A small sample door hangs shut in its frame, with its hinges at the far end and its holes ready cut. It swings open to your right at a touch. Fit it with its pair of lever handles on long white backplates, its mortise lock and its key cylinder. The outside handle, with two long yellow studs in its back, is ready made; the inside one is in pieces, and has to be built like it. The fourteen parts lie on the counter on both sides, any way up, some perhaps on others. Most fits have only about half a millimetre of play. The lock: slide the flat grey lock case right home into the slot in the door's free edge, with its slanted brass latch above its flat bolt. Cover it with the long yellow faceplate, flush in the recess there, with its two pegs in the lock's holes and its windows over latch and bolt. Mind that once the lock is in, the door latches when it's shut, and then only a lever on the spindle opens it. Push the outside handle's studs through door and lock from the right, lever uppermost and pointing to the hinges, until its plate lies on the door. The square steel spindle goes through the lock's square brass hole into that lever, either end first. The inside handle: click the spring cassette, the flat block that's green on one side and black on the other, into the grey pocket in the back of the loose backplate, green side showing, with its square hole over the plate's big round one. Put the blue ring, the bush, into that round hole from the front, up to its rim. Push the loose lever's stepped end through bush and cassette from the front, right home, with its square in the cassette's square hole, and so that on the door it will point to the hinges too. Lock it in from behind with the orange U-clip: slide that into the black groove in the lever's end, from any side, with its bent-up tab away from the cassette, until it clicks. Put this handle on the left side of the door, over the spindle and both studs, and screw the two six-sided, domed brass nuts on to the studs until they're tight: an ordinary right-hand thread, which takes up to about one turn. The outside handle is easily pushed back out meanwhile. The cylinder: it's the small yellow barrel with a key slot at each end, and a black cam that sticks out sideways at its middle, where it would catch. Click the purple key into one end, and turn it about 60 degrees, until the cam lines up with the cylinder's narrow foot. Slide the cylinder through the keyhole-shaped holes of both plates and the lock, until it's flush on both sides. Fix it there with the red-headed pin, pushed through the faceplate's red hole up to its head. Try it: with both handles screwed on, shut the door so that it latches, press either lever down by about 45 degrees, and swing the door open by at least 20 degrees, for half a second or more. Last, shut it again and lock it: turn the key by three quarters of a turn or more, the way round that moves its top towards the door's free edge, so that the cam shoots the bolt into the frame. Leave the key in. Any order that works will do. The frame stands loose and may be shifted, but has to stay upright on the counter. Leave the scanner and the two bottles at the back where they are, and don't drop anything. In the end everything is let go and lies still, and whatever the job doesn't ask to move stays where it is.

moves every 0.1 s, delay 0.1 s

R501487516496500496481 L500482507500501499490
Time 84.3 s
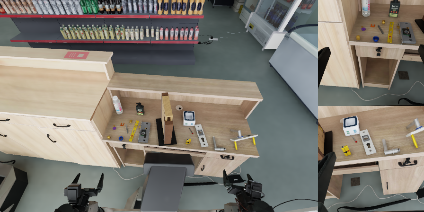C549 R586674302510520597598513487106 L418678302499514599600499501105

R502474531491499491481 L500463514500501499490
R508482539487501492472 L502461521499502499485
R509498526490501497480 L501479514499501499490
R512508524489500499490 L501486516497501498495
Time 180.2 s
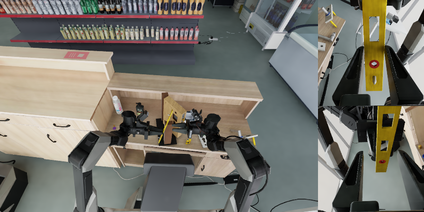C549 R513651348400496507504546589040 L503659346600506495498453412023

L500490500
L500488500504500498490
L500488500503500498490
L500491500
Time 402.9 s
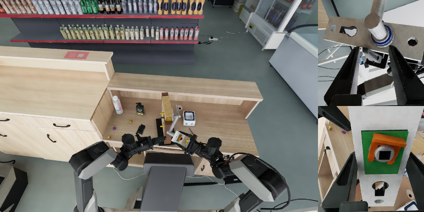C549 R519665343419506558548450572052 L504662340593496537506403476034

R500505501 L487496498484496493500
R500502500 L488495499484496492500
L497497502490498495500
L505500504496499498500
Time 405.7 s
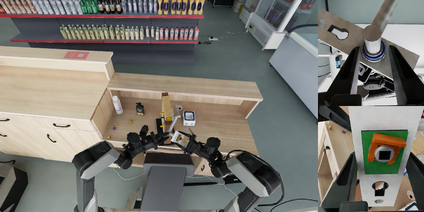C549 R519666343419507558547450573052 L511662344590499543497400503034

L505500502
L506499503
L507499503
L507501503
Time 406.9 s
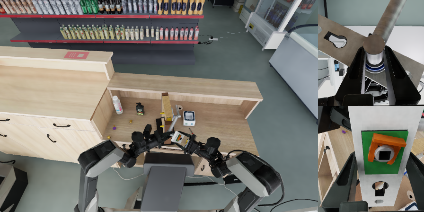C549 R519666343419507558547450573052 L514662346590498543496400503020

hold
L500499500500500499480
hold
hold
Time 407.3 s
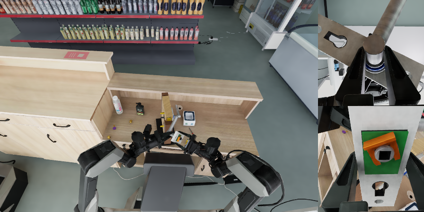C549 R519666343419507558547450573052 L514662346590498543496400503020

hold
hold
hold
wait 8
R500500500500500500515
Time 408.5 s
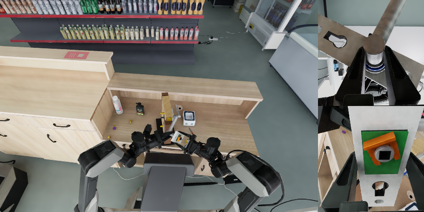C549 R519666343419507558547450573053 L514662346590498543496400503020

R500500500500500500515
R500500500500500500513
R500502500 L500498500
R500502500 L500497500
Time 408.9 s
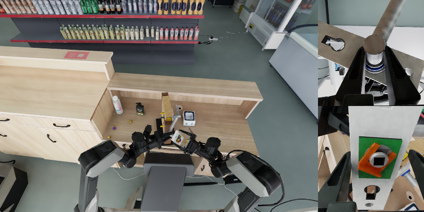C549 R519665343419506558548450572066 L514663346590499543497400504020

R500502500 L499496500
R501502500 L499497500
R510500494 L500497500
R519499488 L500498500
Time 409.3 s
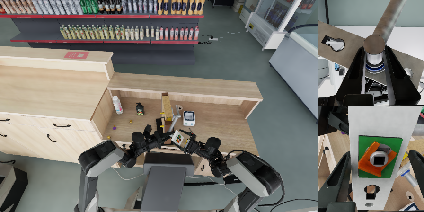C549 R520665343419506558548450572067 L514663345590499543497400504020

R525509490498499500494
R527521495496498500494
R519521501495500499500
R510524515493499499490 L487501502497496501490
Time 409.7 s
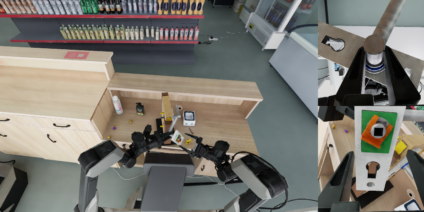C549 R529670340417507555545452575059 L514663345590499544497400505020

R503524524492496501490 L475503505494492503490
R504530533491497500494 L468504506493490504490
R503523522493498500500 L478503505496494502490
R502522522492498500490 L480504504495494502490
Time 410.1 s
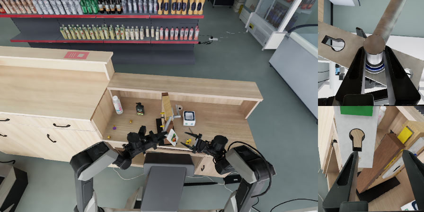C549 R530677349414510550542459581049 L505663347585505552499401511020

R501523526491496501490 L476506505493492503490
R502526533490496501494 L471505505492491503490
R502521522493498500500 L480502504495494501490
R502520523493498501490 L480504504495494502490
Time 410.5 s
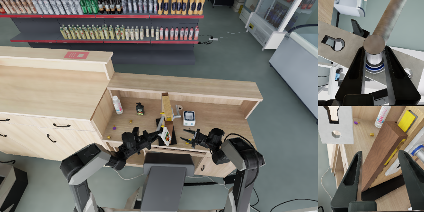C549 R530682358412512545539465586042 L497664348580511559500402518020

R500522526491496501490 L475507506493492503490
R501526533490496501494 L470507507493490503490
R501519521493497501500 L480504505496494502490
R502520522493497501490 L484508510495494502490
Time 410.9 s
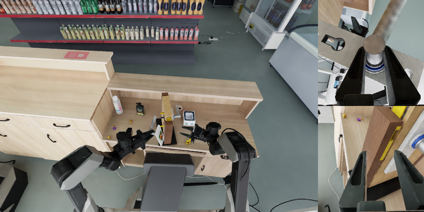C549 R530689368408514538533475591030 L488667351573520565502404527020

R501522526492496501490 L483513518493492503490
R502526533491496501495 L479515523493490503490
R501521520493497501500 L486509516496494501490
R501520521493497501490 L493512519496495501490
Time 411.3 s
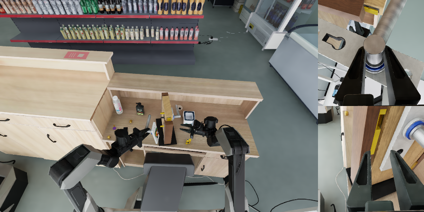C549 R531694377407515532530482594022 L483671357566526570502406533020

R499522526492496501490 L496517527496495501490
R500524533492496501495 L495521532495494502490
R500521520494497501500 L495516521496495502490
R490513518496498500488 L497513522497495501490
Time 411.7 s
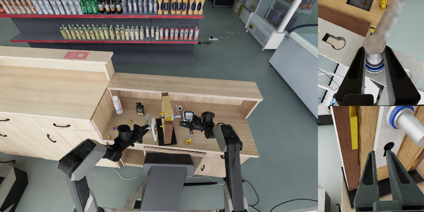C549 R531700388405516526525491597008 L482677366561531573501408539020

R479507521495498500488 L497516528497494501490
R472502524497498501500 L496521532496494502490
R480506512497498501500 L495523533495494502490
R491509502 L495521534495493501490
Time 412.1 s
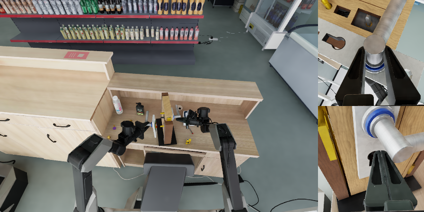C549 R524700395404516524523494597000 L482684378555536575500410543020

R497507499 L495520532496493501490
R499503499 L497513520498496501490
R499503499 L498511516498497501490
R499503499 L498510517498497501490
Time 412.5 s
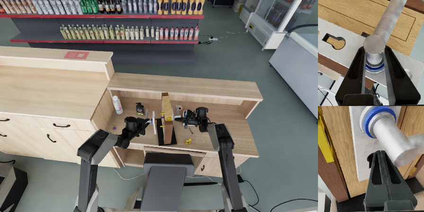C549 R524701395404516523523494597000 L482688385551539577499411546020

R499503499 L497511518498496501490
R499502499 L496510515497497501490
L497507512498498500490
L498503508
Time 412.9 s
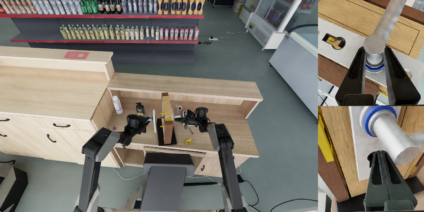C549 R524701395404516523523495597000 L481692391548541577498412548020

L499504506
L499505506499498500490
L498504505
L501503503
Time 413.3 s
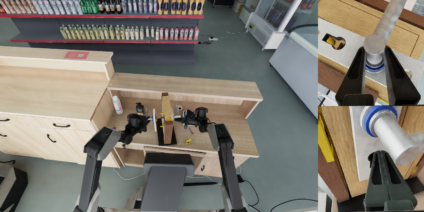C549 R524701395404516523523495597000 L482693392547542578497413549020

L504502503
L506502502
L503502501
L502501500
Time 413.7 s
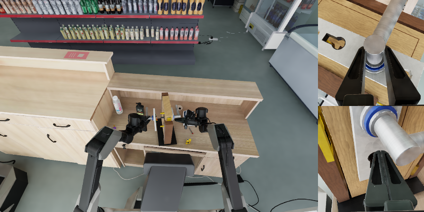C549 R524701395404516523523495597000 L482693393546542578497413548020

hold
hold
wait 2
R497500499
R494500499
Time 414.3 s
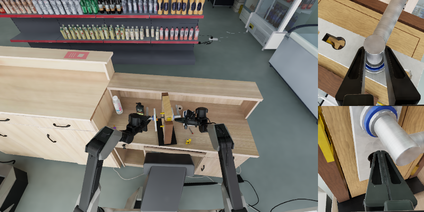C549 R523701395404516523522496597000 L482693393546542578497413549020

R493501499
R493501499
R493501499
R493500499501500499500
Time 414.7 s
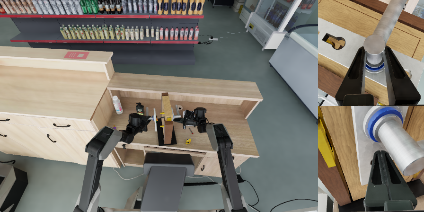C549 R520702394404516523522496597000 L482693393546542578497413549020

R494500498
R496499499
R495499498
R493499498
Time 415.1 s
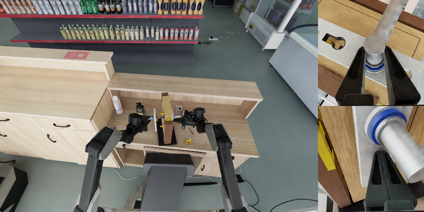C549 R520702395404517524523495597000 L482693393546542578497413549020

R492498497
R500500500500500500500
hold
hold
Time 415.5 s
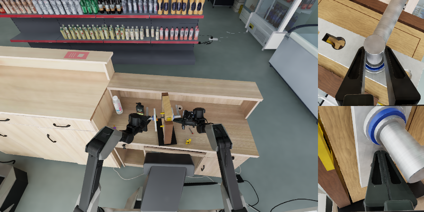C549 R520702395404517524524496597000 L482693393546542578497413549020

hold
R498499499
R496499498500499500500
R495499497
R494499496500498501500
R494499496
R494499496
R494499496
R494499496
R494499496
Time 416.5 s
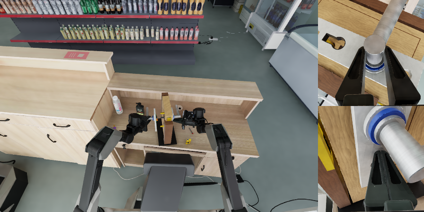C549 R520702395404517524524496597000 L482693393546542578497413549020

R494499496
R494499497
R494499497
R495499496 L504500500501499502490
R495500496 L507499499502498502490
R494499497 L508499497
R495499497 L508499497502500501490
R495499497 L507500498502499502490
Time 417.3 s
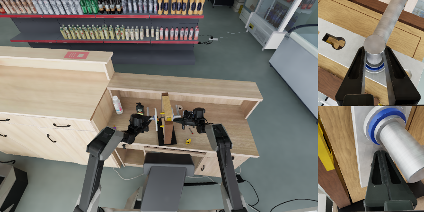C549 R520702395404517524524495597000 L484693393542541581497412547020

R495500496 L507501498
R495499496 L508501498
R495499497 L507500500500500501490
R495499497 L505500500
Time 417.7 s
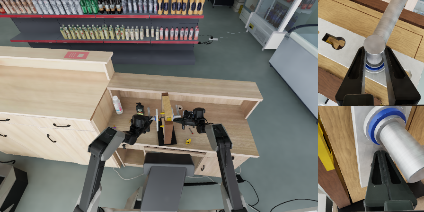C549 R520702395404517524524495597000 L486693393541541581497412547020

R495499497 L504500499
R495499496
R495500496
R495499497
R495499497
R495499497
R495499496
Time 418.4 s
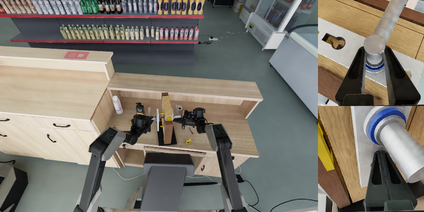C549 R520702395404517524524495597000 L487693393542542581498412547020

R495499496
R494499497
R495499497 L501499500501500499490
R495499496 L503499501
R495499496 L504500500
R495499497 L505501500
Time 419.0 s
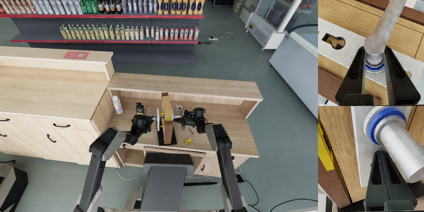C549 R520702395404517524524495597000 L488693393542541581498411546020

R495499497 L505500500
R495499497 L505500501
R495499496 L505500501
R495499496 L505500500
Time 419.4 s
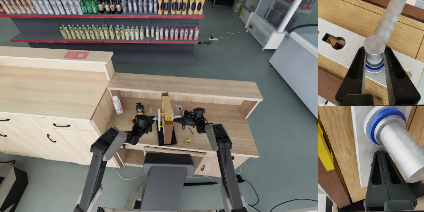C549 R520702395404517524524495597000 L489693393542540581498411546020

R495499497 L504501500
R495499497 L504501500
R495499497 L505501501
R495499496 L506501501
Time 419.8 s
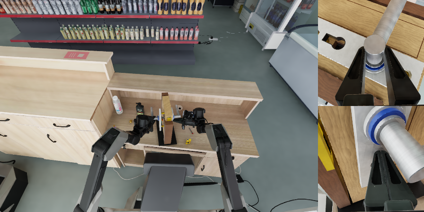C549 R520702395404517524524495597000 L491693393542540581498411545020

R495499497 L507501501
R495499497 L507501501
R495499496 L507501501
R495499497 L507501501
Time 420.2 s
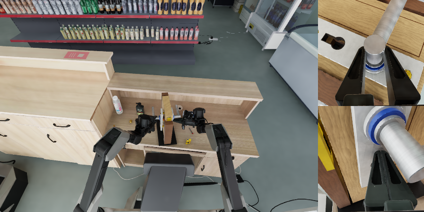C549 R520702395404517524524495597000 L494693394542540581498411545020

R495499497 L507501500
R495499497 L506501500
R495499496 L506501499499501499490
R495499497 L505500499
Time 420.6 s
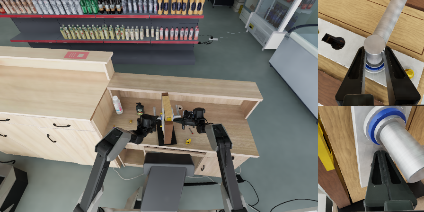C549 R520702395404517524524495597000 L496693394542540581498411545020

R495499497 L505500498500502499490
R495499496 L506500498
R495499496 L507500498
R495499497 L508500497
R494499497 L510499497500503499490
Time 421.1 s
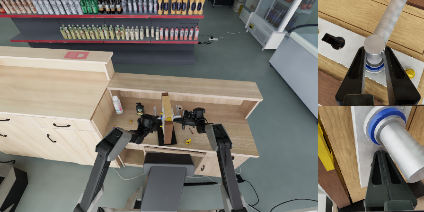C549 R520702395404517524524495597000 L496693394542540581498411545020

R495499497 L511499496500504498490
R495500496 L500500500500500500490
R495499496
R495499497
R495499497
R510498497500501499500 L501500499500500500509
R525497497499504499500
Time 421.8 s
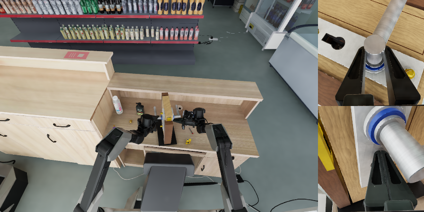C549 R520702394404517524523495597000 L496693394542541581498411545020

R536495501499507498500
R542491498498514497500 L501500500500501499515
R542488490496519496500 L501500500500501499515
R527489491498512497500 L499502500499500501508
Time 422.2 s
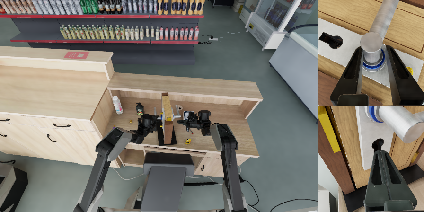C549 R531703390409522535537501593000 L497691394543538582497410544033

R527486490499512497500 L493501491
R533488488497517496500 L489495482499499500500
R527491490497512497500 L492495486
R527487490498512497500 L487500486501501506500
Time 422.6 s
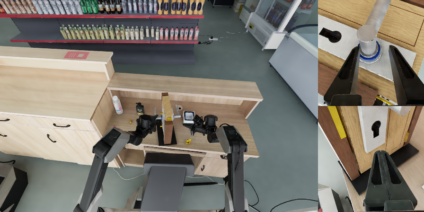C549 R538700384416528547550504587000 L495688390543538582496410544034

R533489487496517496500 L478504483502502511500
R526491490498512497500 L483504487501501508500
R526487490499512497500 L484505492502502509500
R533490486497517496500 L481510493504504515500
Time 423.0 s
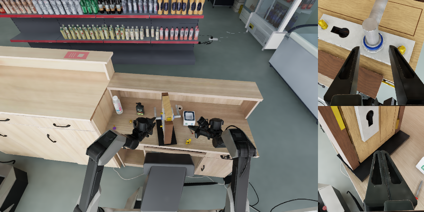C549 R548699378428535560566507575000 L489689384541540582513408538034

R526491489498512497500 L484510495502502510500
R526489489498512497500 L484511499502502510500
R533491485496517496500 L480513501503504515500
R526492488497512497500 L483511501501502510500
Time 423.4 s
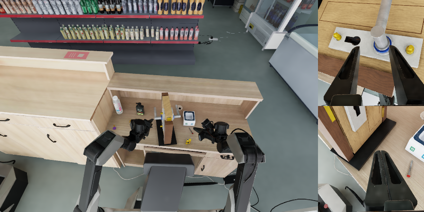C549 R555697373440542568577508563000 L484692384539541582529410532034

R526489488498512497500 L482513505501503510500
R533490485496517495500 L479518508503505515500
R525491488498512497500 L482516507501501510500
R525488488499512497500 L483517507500502510500
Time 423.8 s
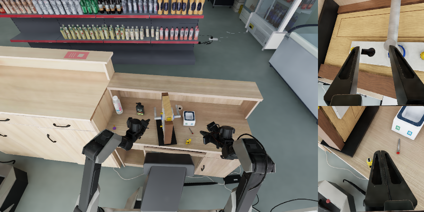C549 R563695367452547574586508551000 L478695387536543583542413527034

R532491484496517496500 L480516511503505515500
R537489479495519495500 L476519514504505517500
R537486479496519495500 L472521515503504517500
R537486479496519495500 L474520514503504516500
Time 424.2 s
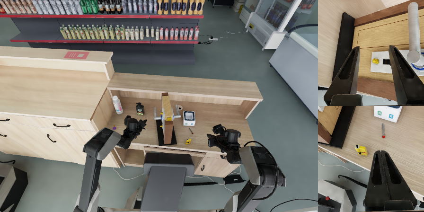C549 R574694360472557578595506529000 L471701391534545583563424516034

R537486479497519494500 L475519514504504516500
R537485479497519494500 L475520514504505517500
R537485479497519495500 L474521514503505517500
R525488488499512497500 L473523515503504516500
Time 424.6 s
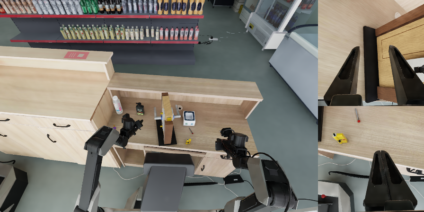C549 R586691351495565576600501505000 L463707397530546584581441504034

R512491497502505498500 L473525517503504516500
R507495500501503499500 L474529517502504516500
R506497500 L475530518501504515500
R505497500 L481524513501503510500
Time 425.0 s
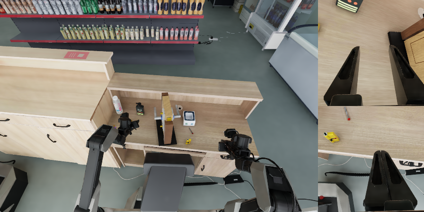C549 R588690350498564577600500502000 L454717404525547584592462493034

R505497501 L482524513500503509500
R504498500 L480528515500504512500
R503499500 L479528515500503511500
R502499500 L479531514500503511500
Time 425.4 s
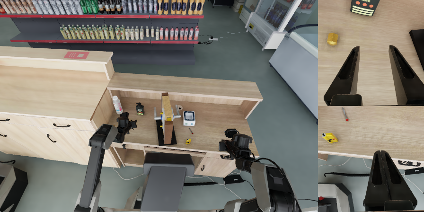C549 R589689350500564577600500501000 L449724410523548584596475488034

L480529515501504511500
L481527514500503510500
L486518507499501506500
L490514506500501504500
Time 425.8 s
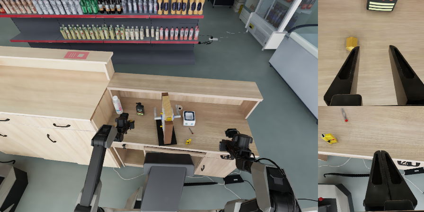C549 R589689350500564577600500501000 L443733415521550584598488483034

L490514507500502505500
L488516506500502505500
L489515504499501505500
L491512503499500504500
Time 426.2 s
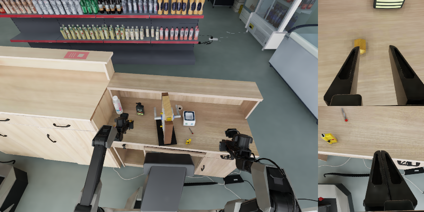C549 R589689350500564577600500500000 L441737418520549585598496479034

L493509503499501503500
L492509503499501503500
L491510503
L492511502499500503500
